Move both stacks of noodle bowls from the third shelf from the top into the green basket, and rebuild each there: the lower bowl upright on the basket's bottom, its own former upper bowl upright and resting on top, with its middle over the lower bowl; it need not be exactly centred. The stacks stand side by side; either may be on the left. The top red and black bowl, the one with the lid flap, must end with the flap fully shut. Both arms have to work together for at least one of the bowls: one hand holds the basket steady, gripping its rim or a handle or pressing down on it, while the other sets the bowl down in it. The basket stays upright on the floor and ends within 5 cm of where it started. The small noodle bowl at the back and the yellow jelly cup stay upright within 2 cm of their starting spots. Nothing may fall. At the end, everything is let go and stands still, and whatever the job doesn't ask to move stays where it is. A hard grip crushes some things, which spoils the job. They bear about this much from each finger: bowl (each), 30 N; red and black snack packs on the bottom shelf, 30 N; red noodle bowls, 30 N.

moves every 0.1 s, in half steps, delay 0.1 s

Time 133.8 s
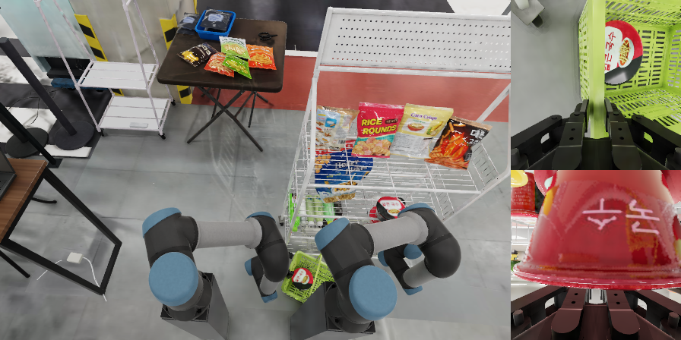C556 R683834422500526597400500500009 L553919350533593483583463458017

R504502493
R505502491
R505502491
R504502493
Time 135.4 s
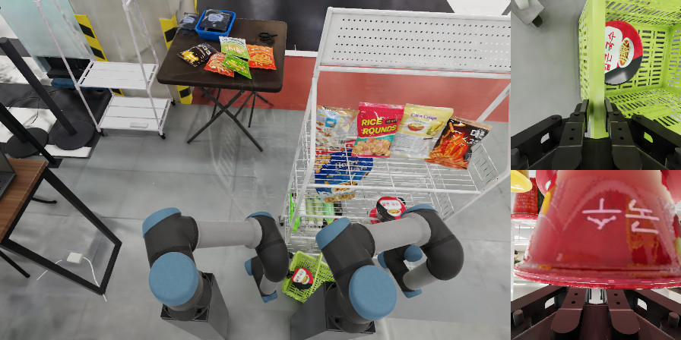C556 R683834419500526597400500500009 L553919350533593483583463458017

R505502497
R505502497
R505502497
R505502497
R505502497
R505502497
R504502495
R504500493
R505500491
R504500493
R505500494
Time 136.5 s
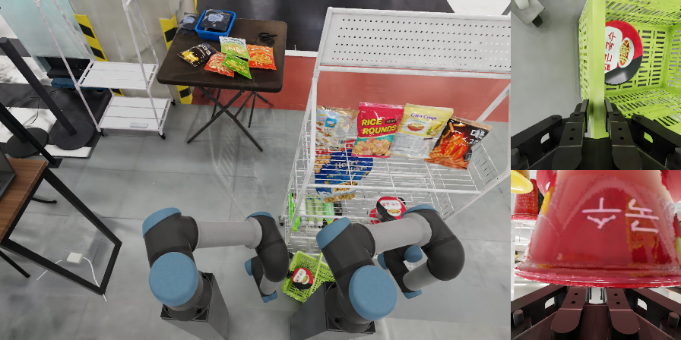C556 R683834419500526596400500500009 L553919350533593483583463458017

R504500493
R505500491
R505500491
R505500491
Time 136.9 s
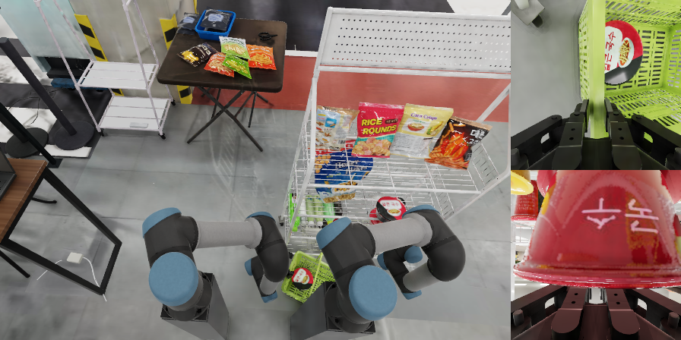C556 R683834418500526596400500500009 L553919350533593483583463458017

R505500494
R505500494
R505500494
R505500491
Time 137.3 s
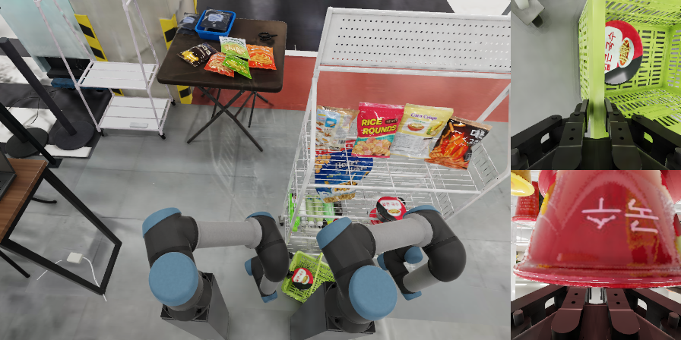C556 R683834417500526596400500500009 L553919350533593483583463458017

R505500491
R505500491
R505500494
R505500494
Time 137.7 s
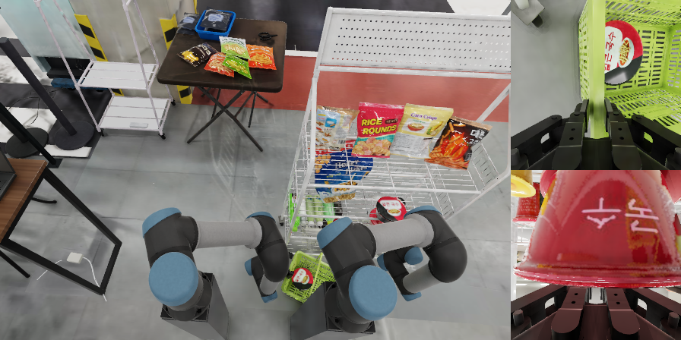C556 R682834416500526596400500500009 L553919350533593483583463458017

R505500494
R505500491
R505500491
R505500491
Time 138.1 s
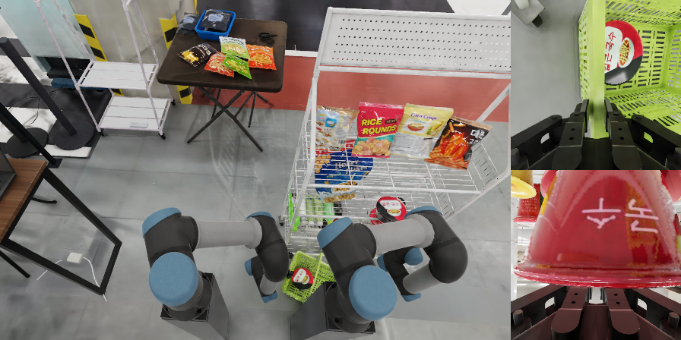C556 R682833415500526596400500500009 L553919350533593483583463458017

R505500494
R505500494
R505500494
R505500491
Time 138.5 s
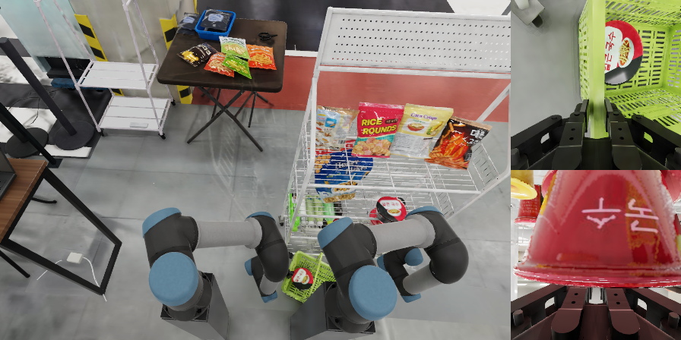C556 R682834415500526596400500500009 L553919350533593483583463458017

R505500491
R505500491
R505500494
R505500494
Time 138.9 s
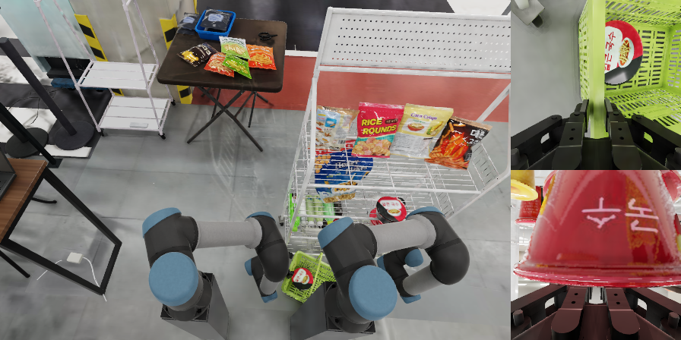C556 R682833414500526596400500500009 L553919350533593483583463458017

R506500492
R505500491
R505500491
R505500494
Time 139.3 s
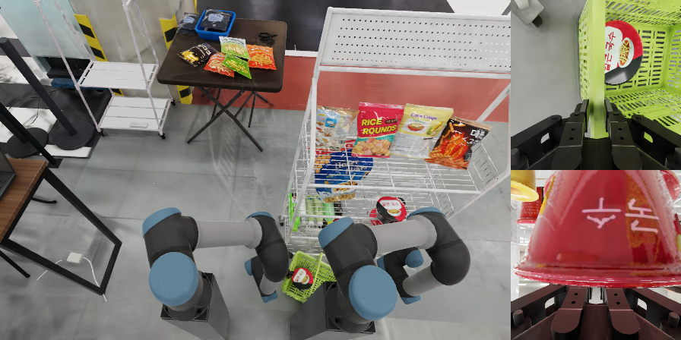C556 R682833413500526596400500500009 L553919350533593483583463458017

R507500495
R505500497
R505500497
R505500497
R507500498
R507500498
R505500497
R505500497
R505500497
R507500498
R507500498
R505500494
R505500491
R505500488
R506500489
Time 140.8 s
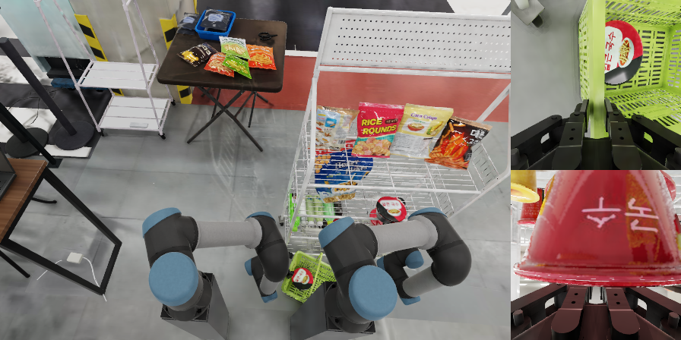C556 R682833412500526596400500500009 L553919350533593483583463458017

R504492485
R502484481
R503480474
R504482473
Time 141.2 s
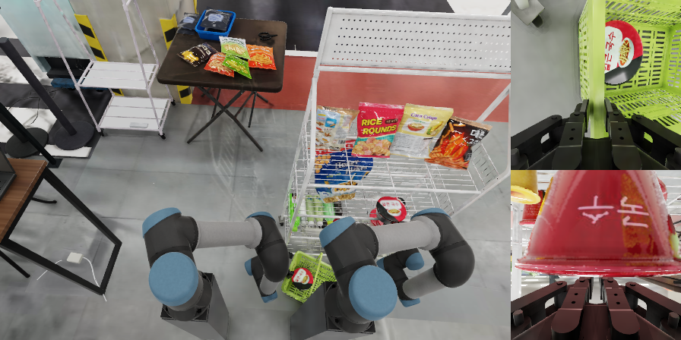C556 R681832409500527596400499500009 L553919350533593483583463458017

R504486470500502500500
R504486470
R505488468500502503500
R505488468500500503500
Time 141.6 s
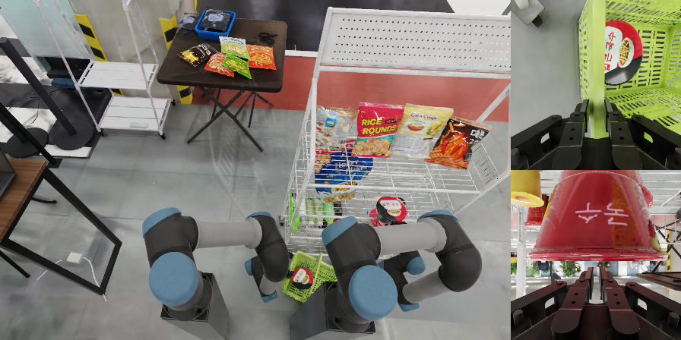C556 R680831403500527596400498501009 L553919350533593483583463458017

R505490468501500506500
R504488470501502506500
R505488468499502507500
R505488468499502507500
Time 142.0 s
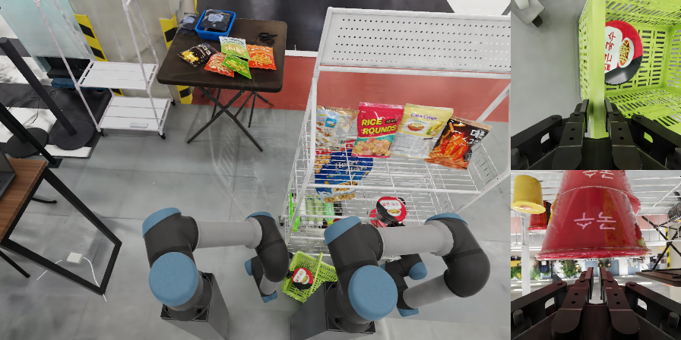C556 R679831398500527596400494501009 L553919350533593483583463458017

R505490468500502510500
R504490470500504513500
R505490468499504517500
R505490468498504522500
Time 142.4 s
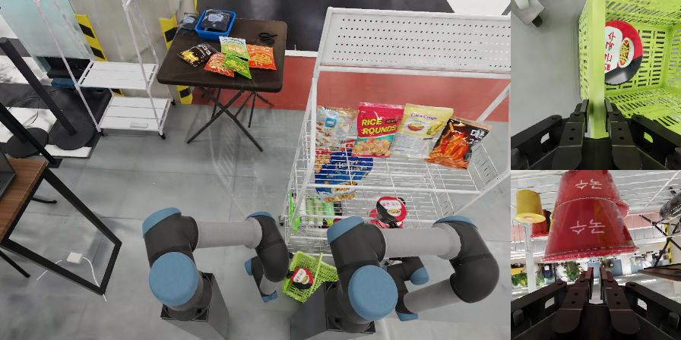C556 R678830392499529596401484504009 L553919350533593483583463458017

R508492468497506526500
R508492468496508530500
R510494469496510536500
R511494470495510540500
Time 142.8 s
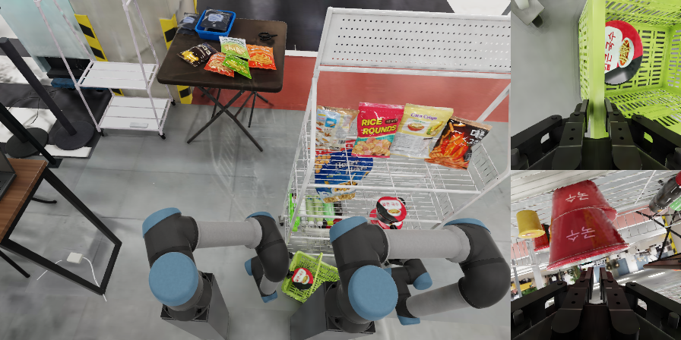C556 R678830387497530595406468507009 L553919350533593483583463458017

R513496475494512542500
R513498477493512541500
R514500480493512541500
R514500480493512541500
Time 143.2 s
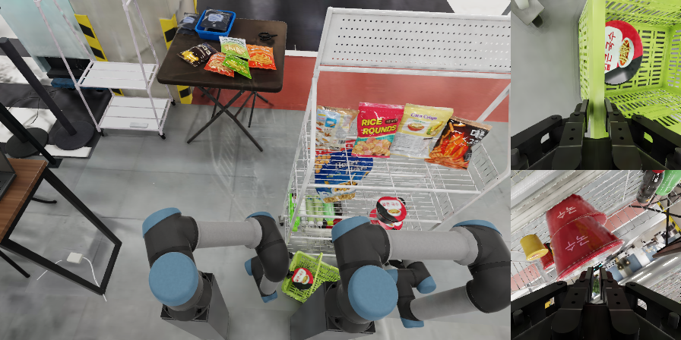C556 R679831383495533594419444515009 L553919350533593483583463458017

R514500483493514541513
R516500484493514541513
R516502487493514541521
R516502487493514541509
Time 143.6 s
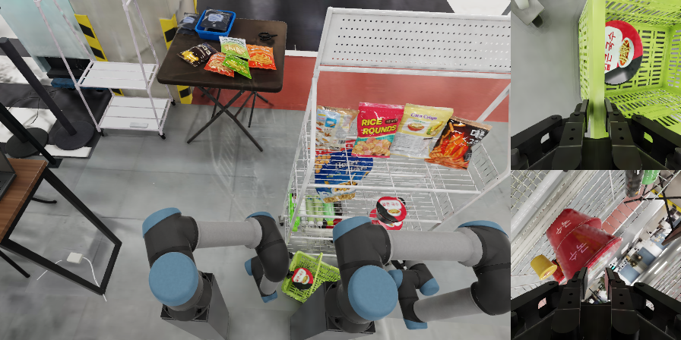C556 R680832380493536593441424525022 L553919350533593483583463458017

R513506490493516541518
R515508491491516539510
R515510494492514535523
R512512495493512531514
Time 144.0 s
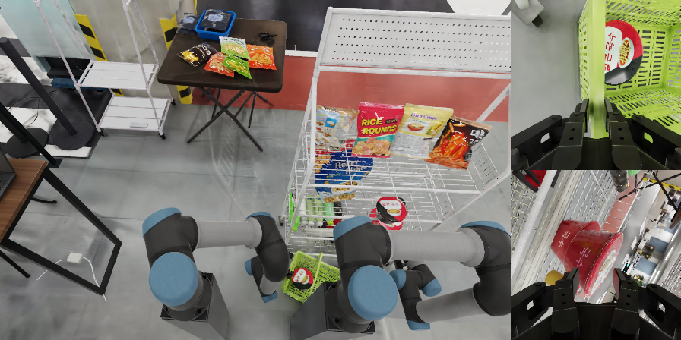C556 R680835378492539592465413534042 L553919350533593483583463458017

R513510497494510526512
R508510499495508522519
R507508501497506516518
R507508501498506512519
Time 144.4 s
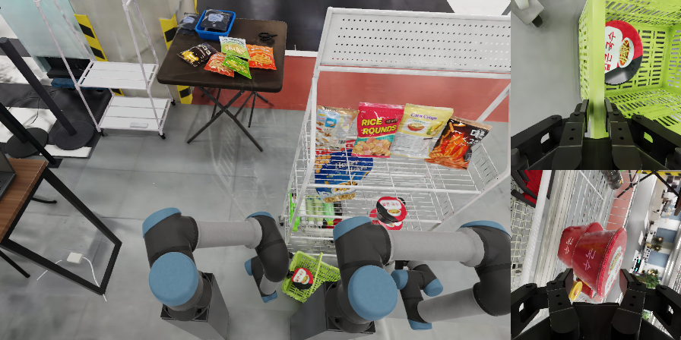C556 R681837378491541591479410538058 L553919350533593483583463458017

R506508502497506510509
R506508502498504509500
R503506503498504509500
R503504503499502507500
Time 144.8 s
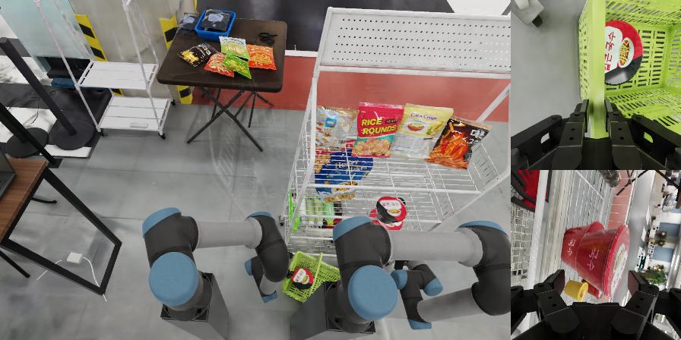C556 R682838378491542591486410540072 L553919350533593483583463458017

R502504501499502504513
R503504503500502503513
R504504501500502503512
R503504503
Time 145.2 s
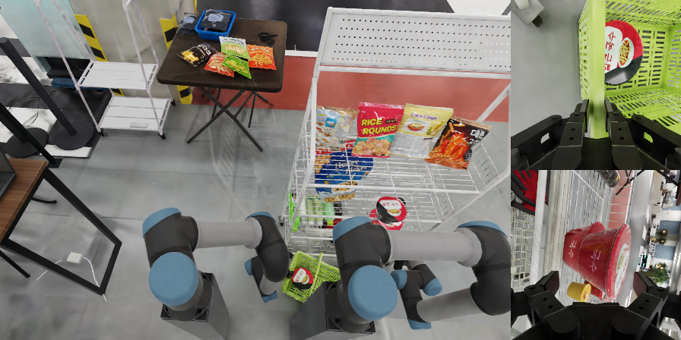C556 R682839379491542590490409541085 L553919350533593483583463458017

R503504503497502503500
R503504503
R504502501499502504500
R503504503
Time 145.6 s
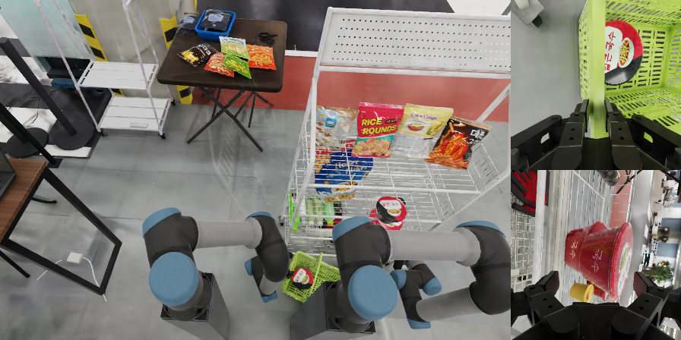C556 R682840379491543590492410542085 L553919350533593483583463458017

R503504503500502503500
R503504503500502503500
R503502503
R503502503
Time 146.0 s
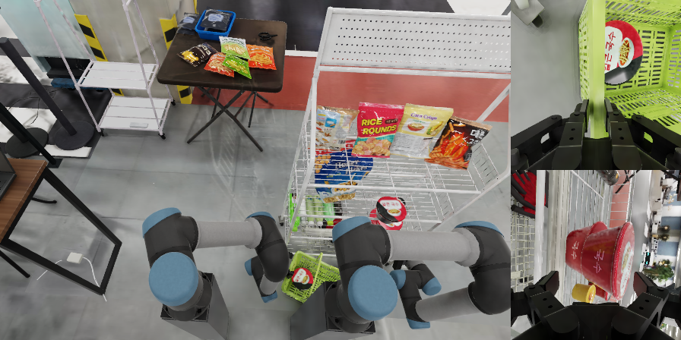C556 R682841379491542590495409542085 L553919350533593483583463458017

hold
hold
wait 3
R500500510
R499502520
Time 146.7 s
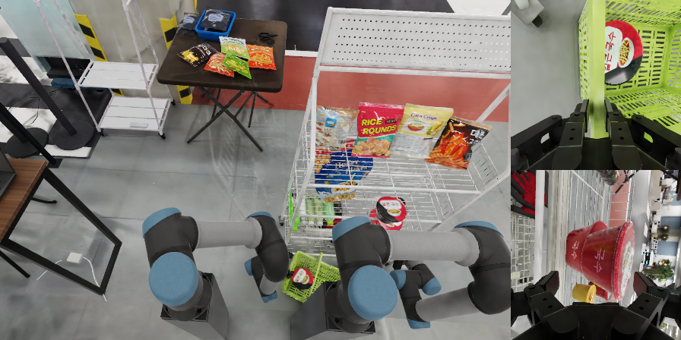C556 R682841380491542590495409542085 L553919350533593483583463458017

R497504526502500501500
R497506526504500501500
R497506526
R496506527504500501500
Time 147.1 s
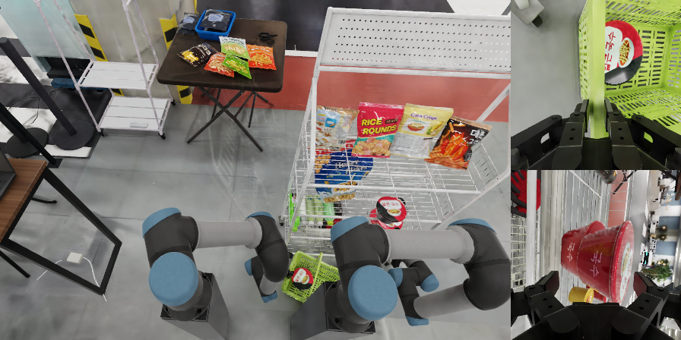C556 R682842385491540591495408540085 L553919350533593483583463458017

R496504527
R496506527503500500500
R497506526
R498508524503500500500
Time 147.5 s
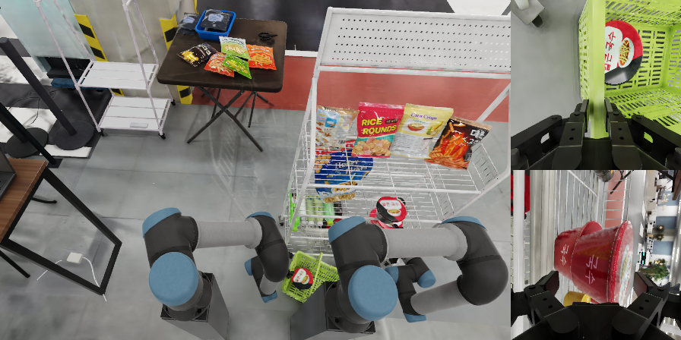C556 R681843389491539592496408539085 L553919350533593483583463458017

R499504517
R499504514
R499504514
R497506516
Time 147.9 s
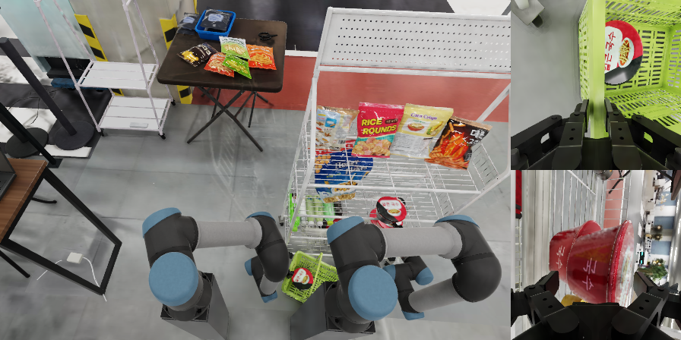C556 R681844393491538592496408538085 L553919350533593483583463458017

R497506516
R497506513
R500506513
R500504510
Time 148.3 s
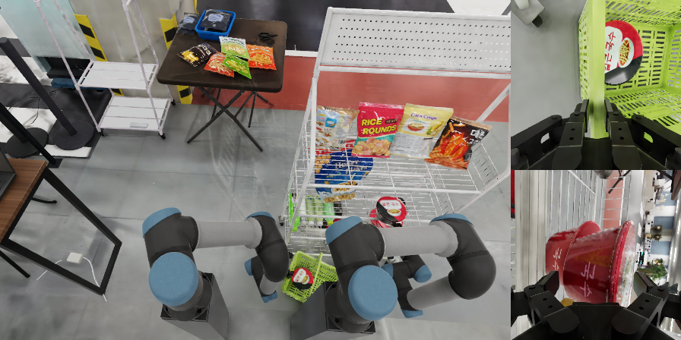C556 R680845395491538592496408538085 L553919350533593483583463458017

R501502506
hold
R500502500500500500494
R500500500500500500494
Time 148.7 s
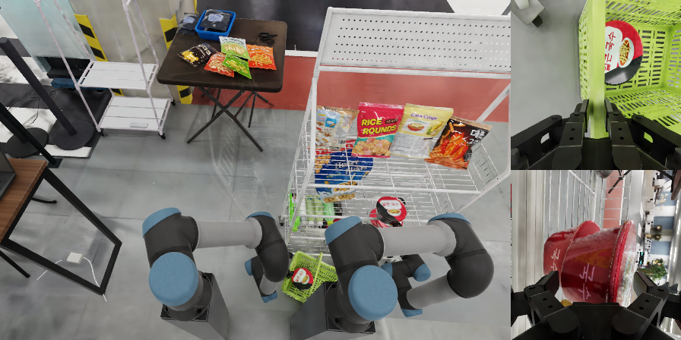C556 R680845396491538592496407538085 L553919350533593483583463458017

R500500500500500500487
R500498500500500500493
R501496498501500498477
R501496498500500500483
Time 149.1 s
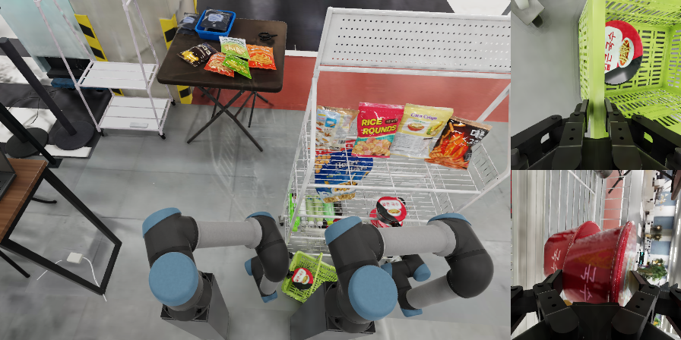C556 R680845396490538592496407538073 L553919350533593483583463458017

R501488498503500500460
R503482497504500501460
R504474495506500499460
R507472495
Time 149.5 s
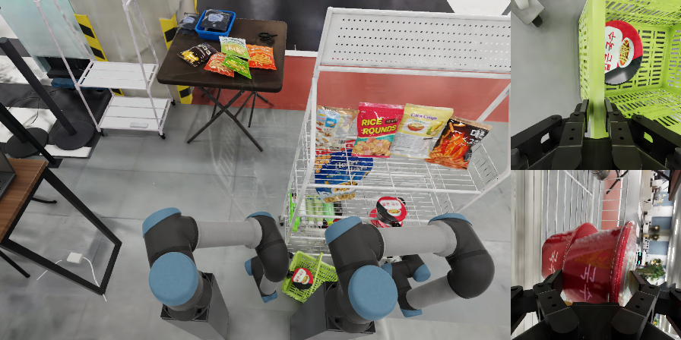C556 R680843395490536593496407536073 L553919350533593483583463458017

R507480498
R508488499
R506494499
R506494499
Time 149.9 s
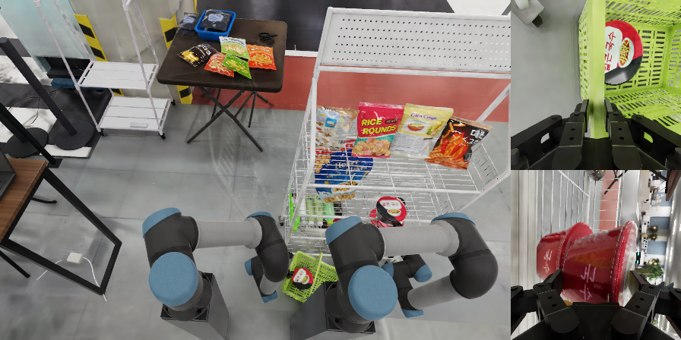C556 R680842395490536593496407536073 L553919350533593483583463458017

R506494499
R506494499
R506496499
R503496500
hold
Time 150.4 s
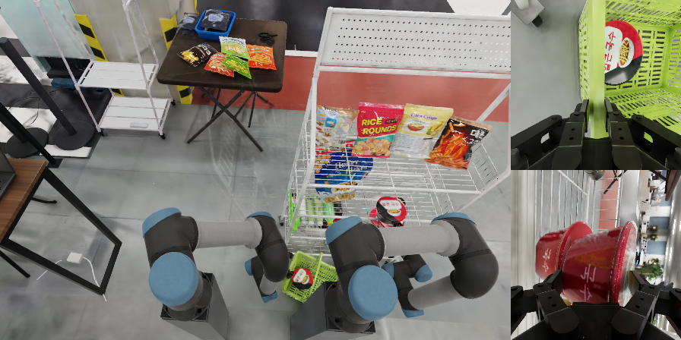C556 R680841395490536593496407535073 L553919350533593483583463458017

hold
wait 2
R500496490
R501492480
R500490472
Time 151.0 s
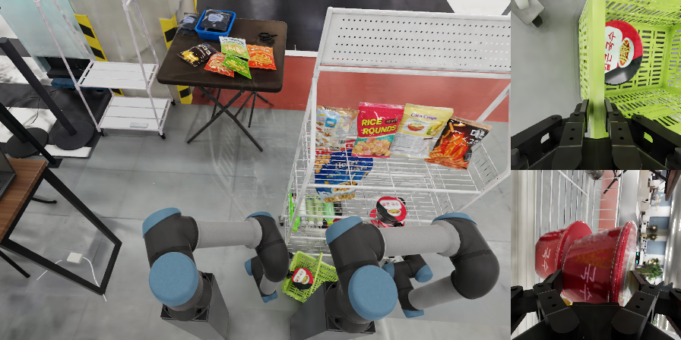C556 R680840394490536593496407535073 L553919350533593483583463458017

R500492472
R499494470
R499496470
R500496469
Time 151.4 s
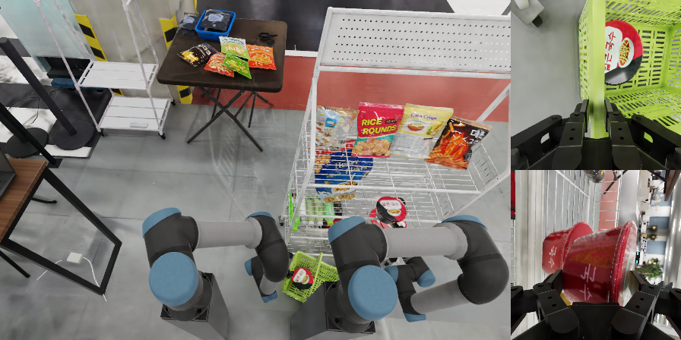C556 R680839388490536593496407535073 L553919350533593483583463458017

R500496469
R500494469
R499494470
R500494472498502499490
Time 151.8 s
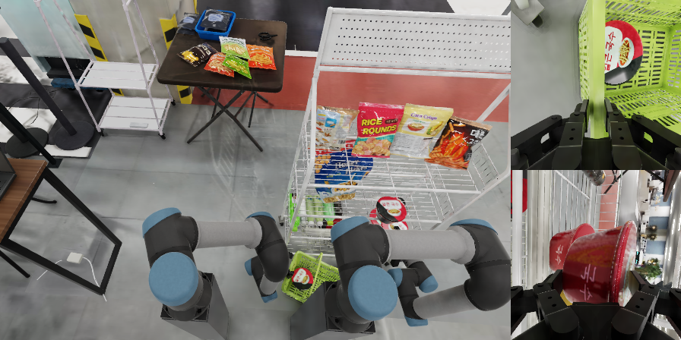C556 R681838383491535593496406535073 L553919350533593483583463458017

R500494472
R501492470
R500490469
R499490470
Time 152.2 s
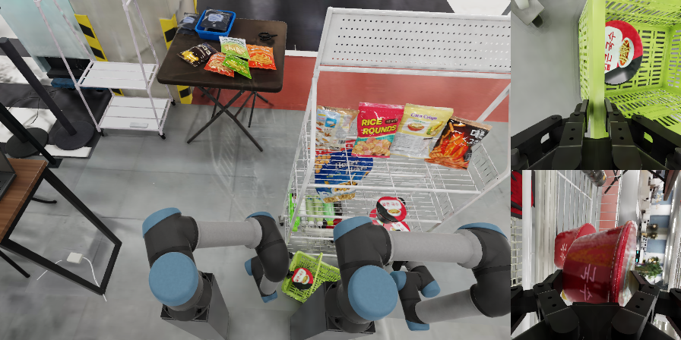C556 R681836377492536593496407535073 L553919350533593483583463458017

R500490472
R501486470
R501482467
R500470456497500500490
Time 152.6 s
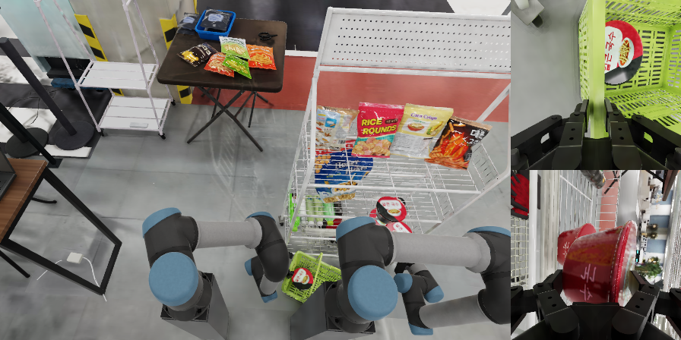C556 R681833372492536593496407535073 L553919350533593483583463458017

R502462447
R506444435
R509434432500502500490
R513422433
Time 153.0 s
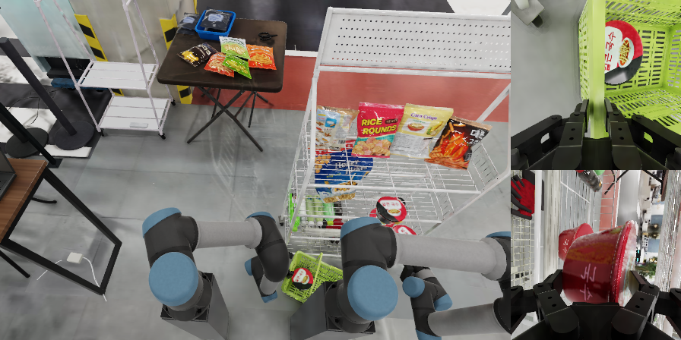C556 R682826363492537593496407536073 L553919350533593483583463458017

R518420440502502501490
R525414461504500501490
R526410478506500502490
R525406508506500499490
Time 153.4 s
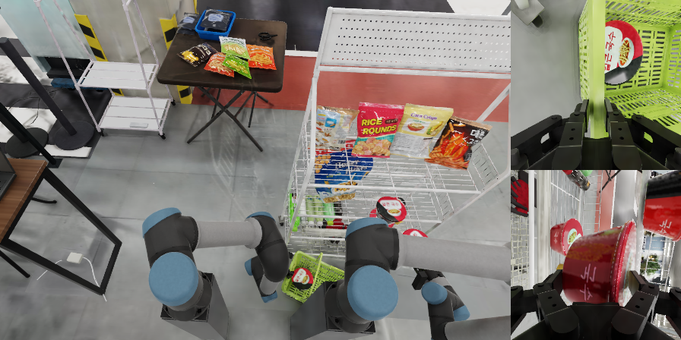C556 R686811353493535593497406535073 L553919350533593483583463458017

R525406523504502501490
R519418539
R517428545503500503490
R510450544
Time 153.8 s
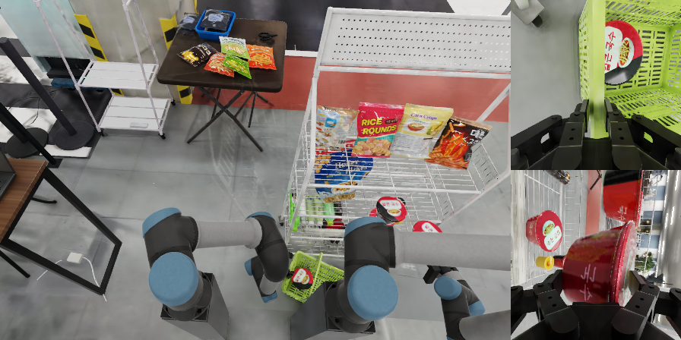C556 R691795357494532594497405532073 L553919350533593483583463458017

R508464540
R506480534
R505484532500502500490
R503490531
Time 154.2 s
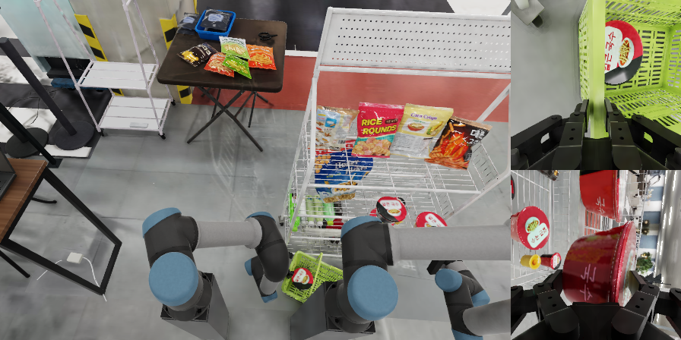C556 R693788365494532595497405531073 L553919350533593483583463458017

R503494531497502500490
R502500533
R500502531
R498504522
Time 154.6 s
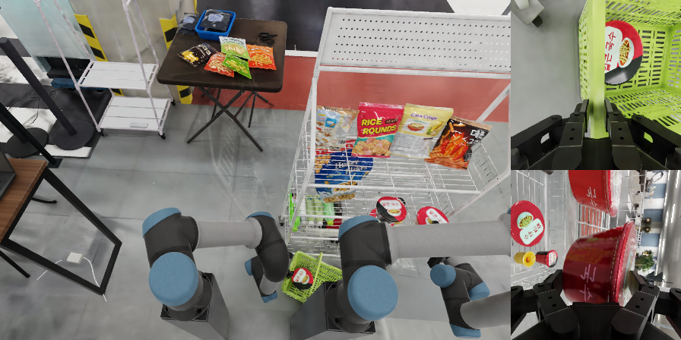C556 R695786369495533594497406533073 L553919350533593483583463458017

R496506520
R498508522499500502490
R497508523
R498508522
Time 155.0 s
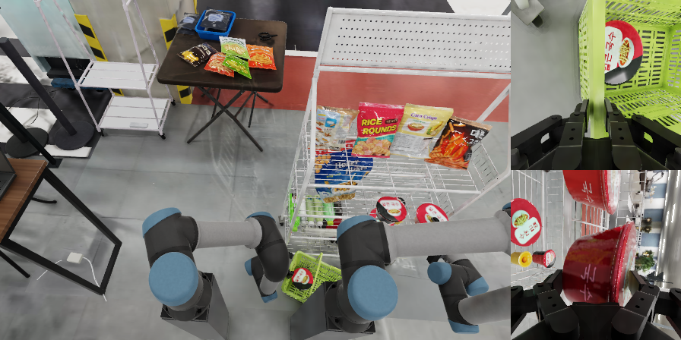C556 R695786373495533594497406533073 L553919350533593483583463458017

R498508519497500500490
R498510519
R496508515
R496510515
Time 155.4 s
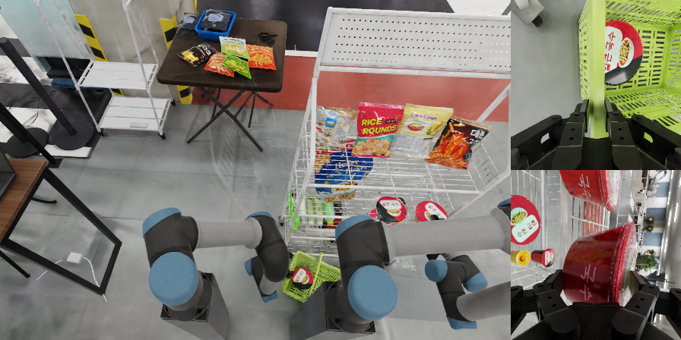C556 R696786376496534594497406534073 L553919350533593483583463458017

R496508515
R496510515
R495508512497500503490
R495508512
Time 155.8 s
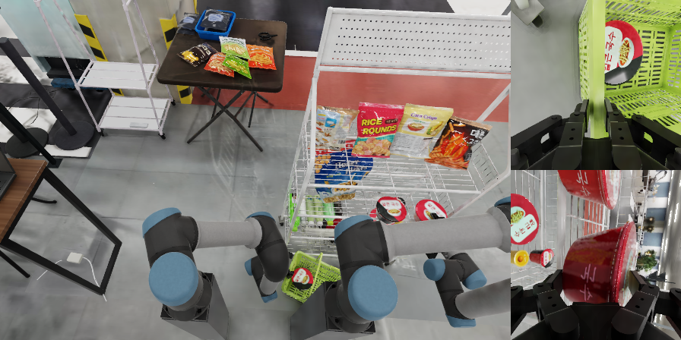C556 R696787378496534594497406534073 L553919350533593483583463458017

R494508511
R495508509
R496508507
R496508507
